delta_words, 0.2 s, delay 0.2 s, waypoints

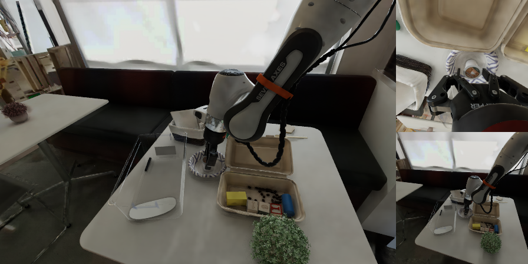R 3 476 512, -22 97 6, 0 6 -100, 67. Camera 518, -4 56 83, 100 7 0

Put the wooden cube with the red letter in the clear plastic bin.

R right 30 up 50 near 30 tipaway 0 open 1
